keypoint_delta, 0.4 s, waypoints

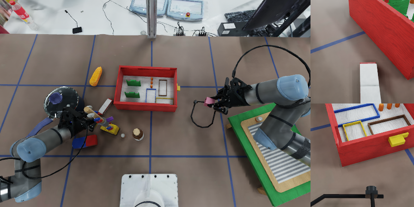R 278 647 257, -47 86 18, 35 -1 94, 35. L -308 739 216, 36 71 61, 86 0 -51, 41. Camera 788, 1 93 36, 100 -1 0

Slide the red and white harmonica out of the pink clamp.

R500507498513501531488501466 L500500500496500502504500497
